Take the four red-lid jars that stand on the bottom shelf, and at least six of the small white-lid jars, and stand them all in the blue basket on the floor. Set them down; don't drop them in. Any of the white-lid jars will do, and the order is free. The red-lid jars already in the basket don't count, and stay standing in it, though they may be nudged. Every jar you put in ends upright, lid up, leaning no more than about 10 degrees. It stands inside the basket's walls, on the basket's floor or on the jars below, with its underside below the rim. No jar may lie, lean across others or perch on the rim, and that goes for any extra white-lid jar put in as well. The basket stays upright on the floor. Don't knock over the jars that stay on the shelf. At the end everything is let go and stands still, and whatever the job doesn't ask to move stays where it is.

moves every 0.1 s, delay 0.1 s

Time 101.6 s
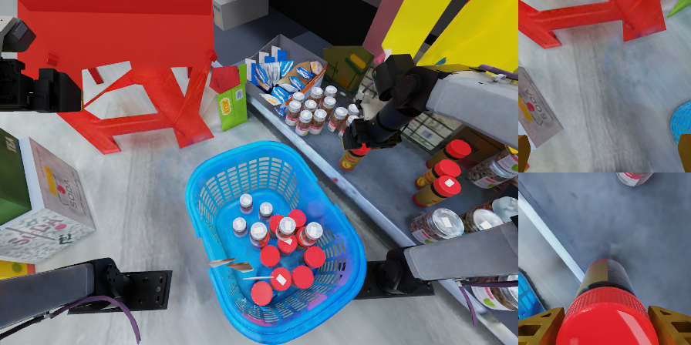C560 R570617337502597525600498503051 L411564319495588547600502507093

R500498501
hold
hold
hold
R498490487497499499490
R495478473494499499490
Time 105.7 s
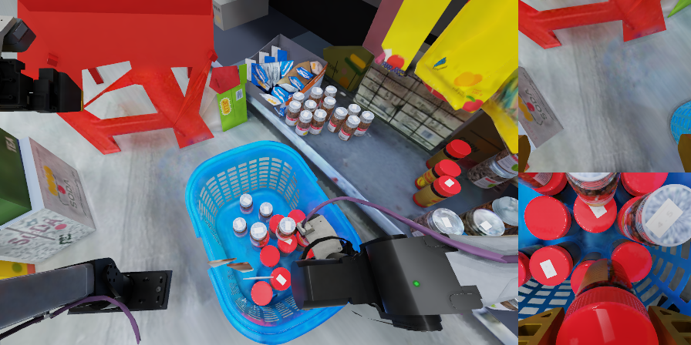C560 R534624263491596525590497544051 L411564319495588547600502507093

hold
R500503500
R500504500
R500504500500500500519
R500502500500500501519
R503501500500500499517
R507502500500500497500
R511487500499500495500
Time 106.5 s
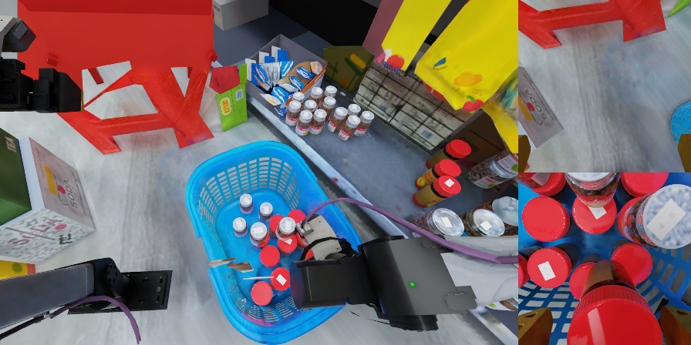C560 R534625263491596526590497544068 L411564319495588547600502507093

R512472499499499494500
R514460502498498495512
R515455505498497496512
R531462518496496496507
R544468530495497495500
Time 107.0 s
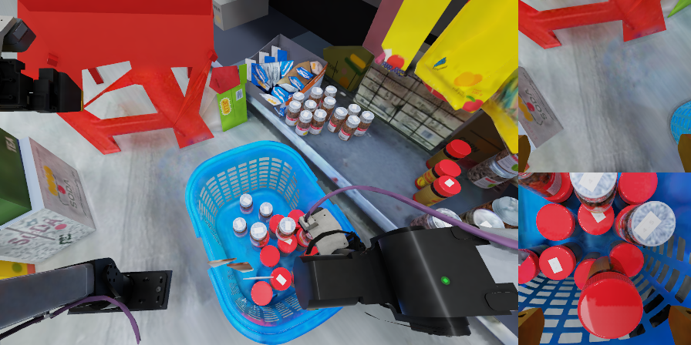C560 R535613266490596526589497545080 L411564319495588547600502507093

R555476541494498496500
R556480542494496498500
R555488543496494500500
R552492541499492502500
R552498538504489504500
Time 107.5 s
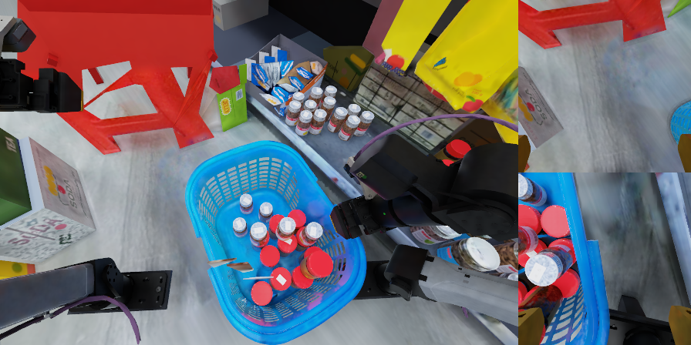C560 R560607289498596526597495525080 L411564319495588547600502507093

R552502537508487505500
R550504527515484507500
R547502518520481508500
R538498509526480508500
R531493506530479507500
